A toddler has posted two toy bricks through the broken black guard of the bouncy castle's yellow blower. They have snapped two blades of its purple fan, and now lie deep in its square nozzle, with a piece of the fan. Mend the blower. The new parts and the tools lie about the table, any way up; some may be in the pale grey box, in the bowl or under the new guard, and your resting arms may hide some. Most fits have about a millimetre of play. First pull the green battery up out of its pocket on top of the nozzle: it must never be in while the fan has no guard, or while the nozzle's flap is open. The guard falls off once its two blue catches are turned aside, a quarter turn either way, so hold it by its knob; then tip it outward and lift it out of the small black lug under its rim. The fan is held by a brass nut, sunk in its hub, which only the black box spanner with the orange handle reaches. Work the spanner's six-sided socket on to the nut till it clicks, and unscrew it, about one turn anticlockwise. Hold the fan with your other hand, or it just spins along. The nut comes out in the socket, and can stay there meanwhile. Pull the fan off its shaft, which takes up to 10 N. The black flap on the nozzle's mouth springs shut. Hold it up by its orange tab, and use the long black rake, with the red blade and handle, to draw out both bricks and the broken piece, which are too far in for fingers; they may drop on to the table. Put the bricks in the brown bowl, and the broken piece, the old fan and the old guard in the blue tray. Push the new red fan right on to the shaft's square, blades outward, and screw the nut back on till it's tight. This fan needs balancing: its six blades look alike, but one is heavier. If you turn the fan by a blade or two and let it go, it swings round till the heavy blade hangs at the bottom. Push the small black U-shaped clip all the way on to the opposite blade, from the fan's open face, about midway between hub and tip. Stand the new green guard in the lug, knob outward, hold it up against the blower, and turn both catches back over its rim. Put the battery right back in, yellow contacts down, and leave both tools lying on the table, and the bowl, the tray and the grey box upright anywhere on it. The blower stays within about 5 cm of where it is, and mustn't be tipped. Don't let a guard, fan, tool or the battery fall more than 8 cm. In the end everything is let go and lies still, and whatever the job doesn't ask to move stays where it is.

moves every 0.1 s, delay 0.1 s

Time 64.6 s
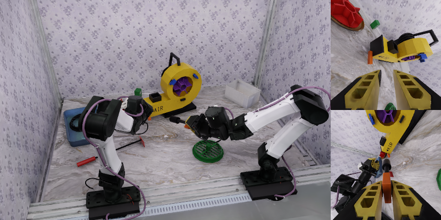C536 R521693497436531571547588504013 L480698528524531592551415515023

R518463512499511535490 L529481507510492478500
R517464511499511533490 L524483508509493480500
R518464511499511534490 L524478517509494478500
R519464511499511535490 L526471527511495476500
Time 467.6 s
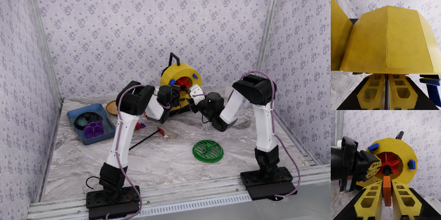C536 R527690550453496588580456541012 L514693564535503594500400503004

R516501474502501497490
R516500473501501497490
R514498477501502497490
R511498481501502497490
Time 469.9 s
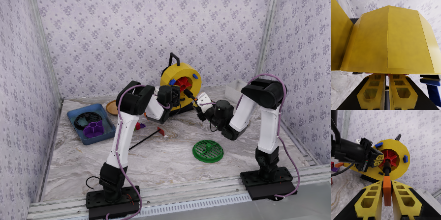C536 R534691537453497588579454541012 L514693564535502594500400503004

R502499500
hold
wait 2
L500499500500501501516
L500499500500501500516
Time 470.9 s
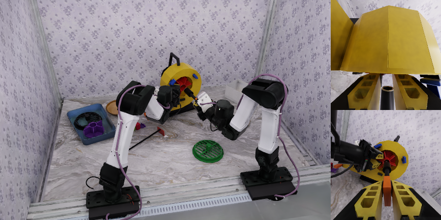C536 R534690536453496588579453540012 L514693564535502594499400503019

R514504505498500501490 L498499494
R528506510496500502490 L496499489
R538507514495499503490 L494498484
R528505511496498504490 L496487487503500499500
R522508509494494505490 L496476487505500498500
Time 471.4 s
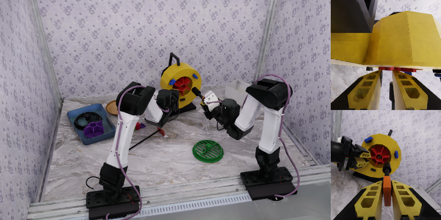C536 R547691541459498591581454536012 L512701560535508593502400508019

R521511510493492506490 L495470486506500497500
R528511513492492507490 L493465483507500497500
R521509510493494506490 L495462488509500496500
R513511512492492507490 L495463485509500498500
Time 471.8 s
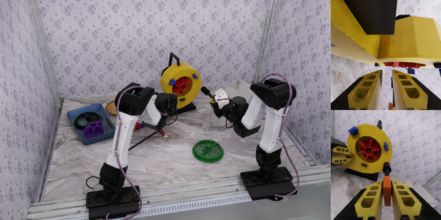C536 R558693546459500591583459537012 L510702556535510593503401510019

R511514517490491507490 L494465481508500501500
R517518526489492508490 L492468475507500503500
R512518525489494507490 L496465481508500503500
R503521529488493508490 L497467485509500505509
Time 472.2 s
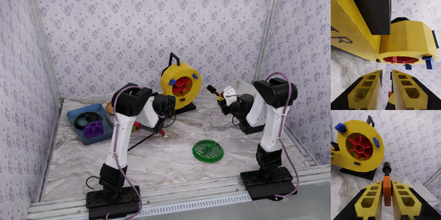C536 R565694552458501591585465540012 L508701550535511593505401510019

R498523533487492508490 L497470487508500508509
R501525542486493509490 L495474485507500511500
R504524533487496508490 L496473489507499509500
R501526532487496509490 L498477492506499507522
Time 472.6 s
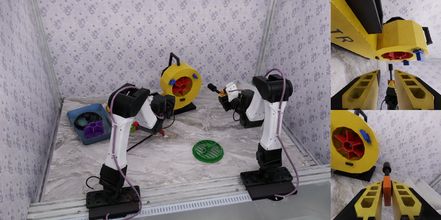C536 R567697563455504589585473545012 L507698546535510593511401506027

R499528534486495509490 L499483494504499506522
R502530544485496510490 L498486494503499506512
R503527534486497508490 L498484495503499505500
R503529533486497509490 L495483491503500509500
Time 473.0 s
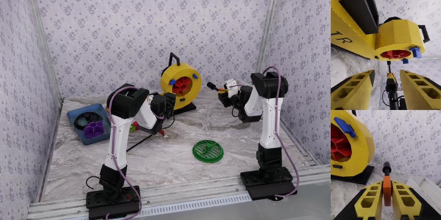C536 R568700574453506588586482547012 L507698545535511593515401506049

R502533534485496509490 L493484487503501514500
R503536542484496510490 L492485483503502517500
R504533532485497508490 L494486487503502514500
R502542522486497507490 L490490488503504517500
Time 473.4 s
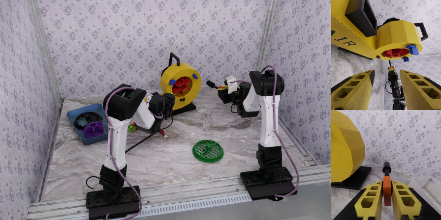C536 R569704585452509587587490549012 L504696541535514593525403505049

R500552515488497506490 L486495487503506521500
R499549512489497505490 L488495488503506519500
R501546508492498504490 L484494490503509520500
R501535506497498504490 L481496491503513522500
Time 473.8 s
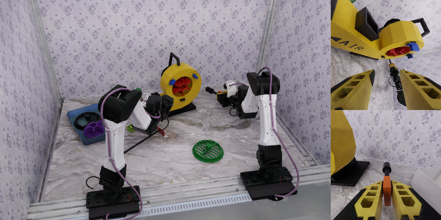C536 R569717587451517585586497550012 L500698539535519592540409504049

R501528506499498504490 L476500490503516524500
R501526505499498504490 L476501489503518525500
R501516504500498504490 L480503487503520526500
R500508505501498503490 L482503486503521526500
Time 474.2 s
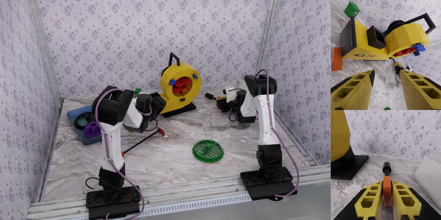C536 R569724587451518585586499550012 L490701538539527588559419499049

R500505506501498503490 L482503485503521526500
R500506505500498503490 L482504485503522526500
R500507505500498503490 L482505484502522526500
R500508504499498503490 L482504485502522526500
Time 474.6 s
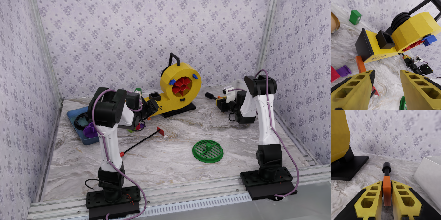C536 R569723587451517585586498550012 L481704536544536582573433491049

R501509504499498503490 L482501486503522525500
R501509504499498503490 L482496489505523525500
R500509504499498503490 L481492491506523524500
R501509504499498503490 L480491492506523524500
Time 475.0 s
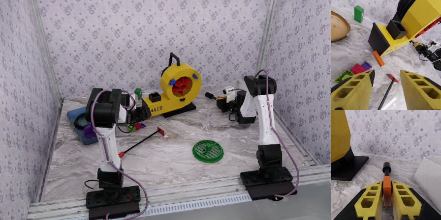C536 R569723587450516585586498550012 L472711532546550574585451480049

R501510504499498503490 L480492491506523524500
R500510504498498503490 L480493490505523524500
R501510504498498503490 L479495489504523524500
R501511504498498503490 L479497488504522524500
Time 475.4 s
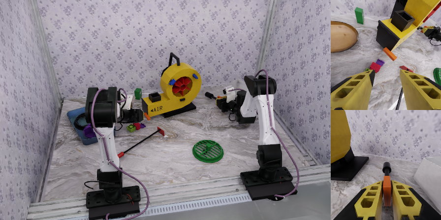C536 R569723587450516585586498551012 L462713531544560567590475463049

R501511504498498503490 L478499488503522524500
R501510504498498503490 L478502487502522523500
R501511504498498503490 L477503489501522523500
R501511504498498503490 L478506490500520522500
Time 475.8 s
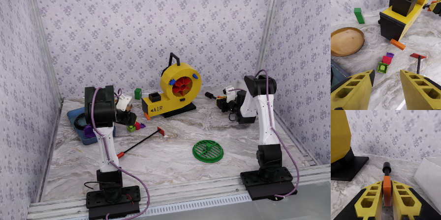C536 R569723587450516585586498551012 L453715529540568562586497448049

R501511504498499503490 L486505491499516517500
R501511503498499503490 L494507495499512512500
R501511504498499503490 L499507500499509508500
R501511503498498503490 L500507504498506505500
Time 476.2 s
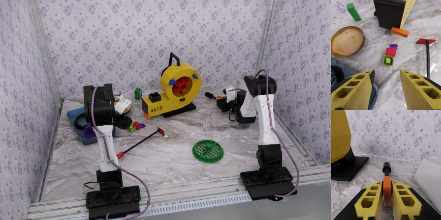C536 R569723587450516585586498551012 L450719527537574556579507439049

R501511504498499503490 L501504506499505504500
R501511503498499503490 L502500507500504503500
R501511504498499503490 L503498507501504503500
R501511503498498503490 L503497508502504502500
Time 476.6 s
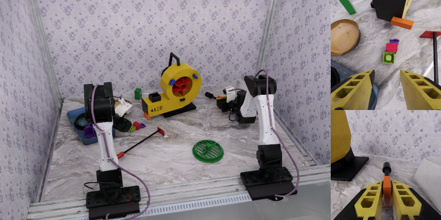C536 R569723587450516585586498551012 L450723528537577553578506437049

R501511503498498503490 L503497510502504502500
R501511503498498503490 L502495511503503502500
R501511503498499503490 L503492510504503502500
R501511504498499503490 L503489509504503502500
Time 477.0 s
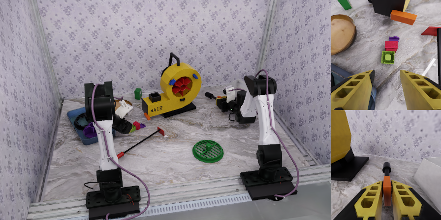C536 R569723588450516585586498551012 L450726528537578551577506437049

R501510503498499502490 L502488508504503502500
R500507503 L502489507503503502500
R500506503 L502489507503503501500
R500506502 L502489507503503501500
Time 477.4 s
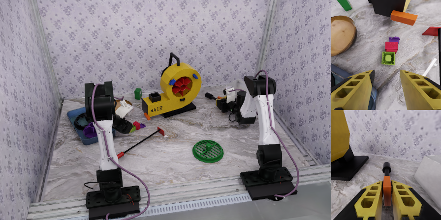C536 R569724588450516585586499551012 L450726528536577552577507436049

R500506502 L502489507503503501500
R500506502 L502489507503503501500
R500506502 L502489507503503501500
R500506502 L502488507503503501500
R500506502 L502490505502503501500
R500505501 L502495501
R500502501 L503498498
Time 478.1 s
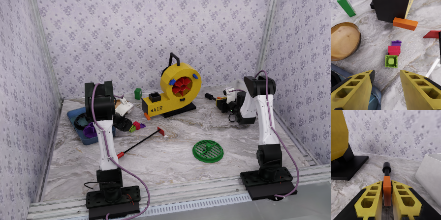C536 R569725588449516585586500551012 L450723531536576554576510436049

L503498497
L503498497
L503498497
L502498497
L503498497
L502498497
L502498497
L502498497
L502498497
L502498498
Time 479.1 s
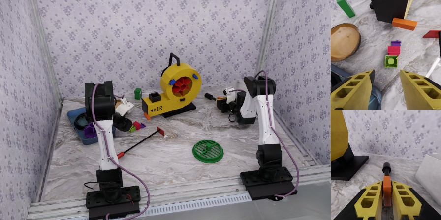C536 R569725588449516584586501552012 L450724531536576554575510435049

L502498498
L502498499
L502498499
L501498499
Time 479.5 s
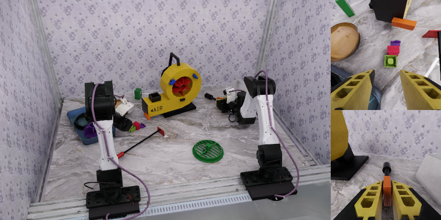C536 R569725588449516584586501552012 L450724530536577553575510435049

R500501499500500500540 L501498499
R500501499500500500540 L501498499
R500501499500500500533 L501498499
R500503499499500500506 L501498499
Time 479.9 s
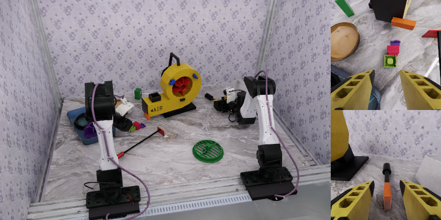C536 R569724589449515585586500552053 L450724530536577553575509435049

R500504499 L501498499
R500504499 L501498499
R500504499 L501498499
R500504499 L501498499
R507499487 L506507502498500498500
R515494475 L510516505495500497500
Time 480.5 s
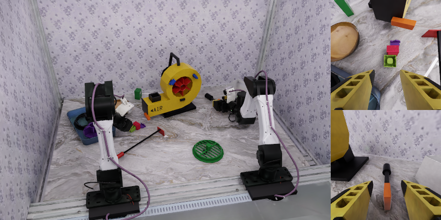C536 R569724589449514585586500552055 L451724530536577552575509434049

R514494475 L509515505495500497500
R512476475 L508518506494499496500
R508454479504499500500 L507516506494498496500
R505452480505498500500 L506514507495497496500
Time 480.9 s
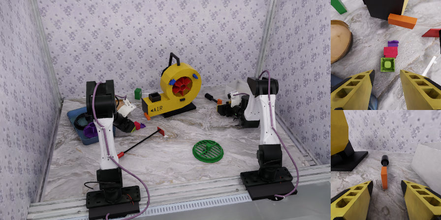C536 R575725581450518585586503551055 L453728532538578549574506433049

R505452480502498499500 L507515505494498496500
R505461478497498497500 L507516504494497496500
R503468475492498497500 L506516505494497496500
R502477466487498493500 L505513502495497496500
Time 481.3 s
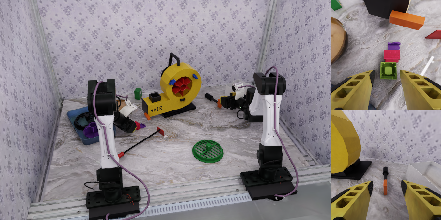C536 R577709578449513585586500551055 L455730534539579546574503432049

R502492456481497489500 L503509501496498497500
R502508454478497489500 L501506500497498498500
R502516450475497487491 L501505500498498498500
R502524445472497486491 L502507498497498498500
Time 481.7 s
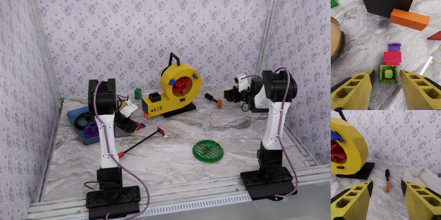C536 R578697569449523583585497553052 L455731535540580546574502433049

R502527447474497488495 L502507498497498498500
R503525444474497487493 L502508498497498497500
R504528441472497486493 L501507498497498498500
R504526446474498487500 L501508498497498498500
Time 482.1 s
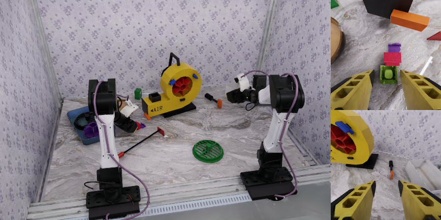C536 R578698557450543575583499556041 L456731535540580546574502433049

R505518446476498486493 L501508498497498498500
R505512449477498486493 L501508498497498498500
R504507450479497486500 L501508498497498498500
R503506460484497489500 L501507498497498498500
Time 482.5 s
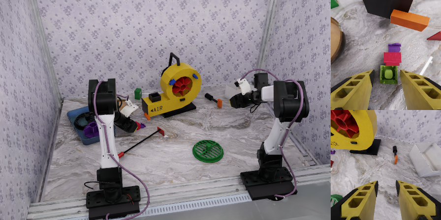C536 R580700547456560566583501555034 L456732535540580545574501433049

R501508461485497490494 L501506498497498498500
R500509463486497491494 L501503499
R500505465488496491500 L501502499
R500500469490496492500 L501502499
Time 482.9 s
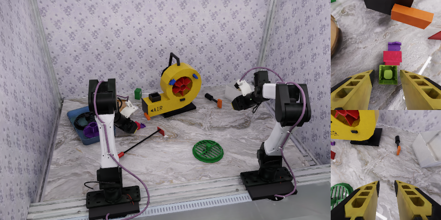C536 R581701540459570558583502556028 L456733535540580545575500433049

R500499472491497493500 L501502499
R499499472492497493500 L501502499
R499500472492497494500 L501502499
R500499473493497494500 L501502499
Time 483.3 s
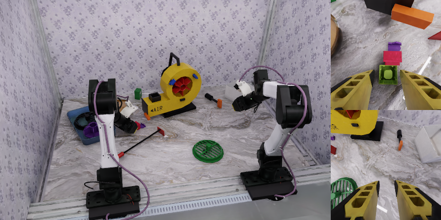C536 R581701536461575554583502556028 L456733535540580544575499434049

R500498475493497494500 L501502499
R499498478495496495500
R499498481496496495500
R499499483497497496500
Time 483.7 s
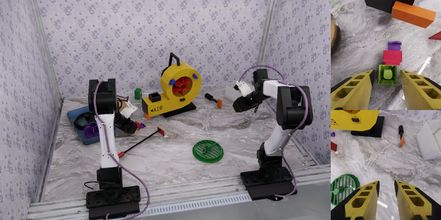C536 R581701534462577551582502557028 L456733534540580544575499434049

R499498484497497496500
R498497484498497497500
R498497485498497497500
R498497485498497497500
R498498485498497497500
R498498485498497497500
R498498485498497497500
R498498485498497497500
R498498485498497497500
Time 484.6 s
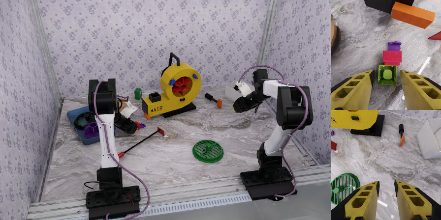C536 R581701533463578551582502557028 L456733534540580544575498434049

R499499486498497497500
R500502489497498498500
R501504493497499499500
R501504495
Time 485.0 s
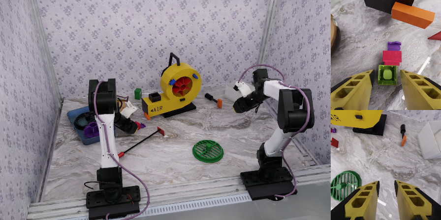C536 R581700531463578550581500559028 L456733534540580544575498434049

R500503496
R500502497
R500502497
R500502497
R500502497
R500502497
R500502498
R500501498
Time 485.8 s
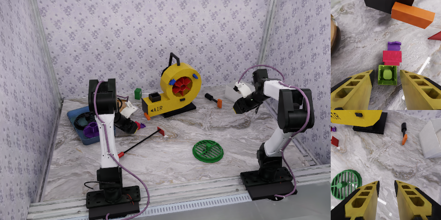C536 R581701530463579549581501559028 L456733534540580544575498434049

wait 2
L500500500500500500494
L500500500500500500494
L500500500500500500489
L500500500500500500489
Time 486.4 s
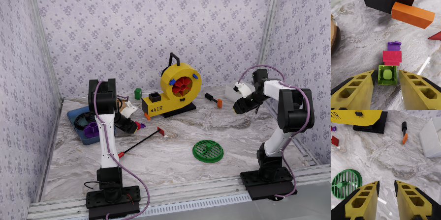C536 R581701530463579549581501559028 L456733534540580544575498434042

L500500500500500500489
L500500500500500500489
L500500500500500500489
L500500500500500500489
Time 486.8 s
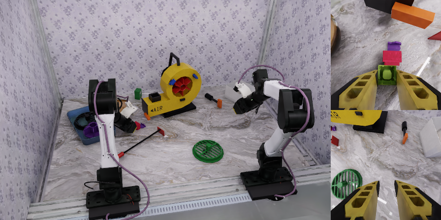C536 R581701530463579548581501559028 L456733534540580544575498434031

L500500500500500500494
L500500500500500500494
L497491497500500500494
L495483494500500500504
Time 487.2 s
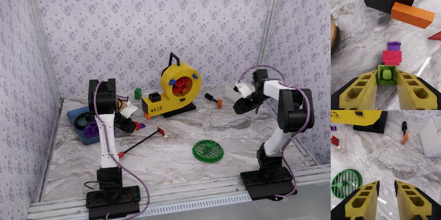C536 R581701530463579548581501559028 L456733534541580544575498434031

L492471491
L492459489
L488446490
L486439493504501501500
L489452495504501501500
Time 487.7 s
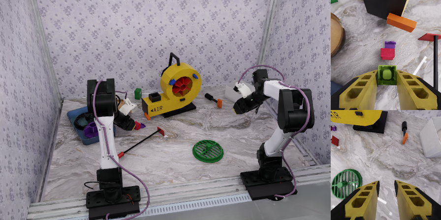C536 R581701530463579548581501559028 L454723531541581543576496435031

L493469495
L497485493
L497489495
L496487498
